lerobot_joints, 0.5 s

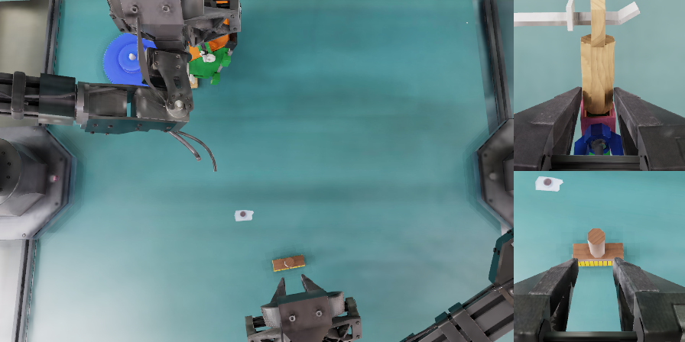R joints 39 41 -21 -38 94 123, -173 -30 99, 70 13 -70, 17 -98 -1, 25. L joints 3 7 24 -85 -89 62, 232 110 319, 100 -2 3, -2 -100 -1, 21. Camera -156 -7 792, 22 4 -97, 0 -100 -5
{"right_j1.pos": 38.8, "right_j2.pos": 41.1, "right_j3.pos": -20.6, "right_j4.pos": -37.9, "right_j5.pos": 94.4, "right_j6.pos": 122.6, "right_grip.pos": 34, "left_j1.pos": 3.1, "left_j2.pos": 6.9, "left_j3.pos": 23.5, "left_j4.pos": -84.5, "left_j5.pos": -88.6, "left_j6.pos": 62.3, "left_grip.pos": 29}

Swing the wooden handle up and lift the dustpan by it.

{"right_j1.pos": 38.8, "right_j2.pos": 41.1, "right_j3.pos": -20.6, "right_j4.pos": -37.9, "right_j5.pos": 94.4, "right_j6.pos": 122.6, "right_grip.pos": 35, "left_j1.pos": 3.1, "left_j2.pos": 7.9, "left_j3.pos": 24.4, "left_j4.pos": -84.8, "left_j5.pos": -89.0, "left_j6.pos": 60.7, "left_grip.pos": 0}
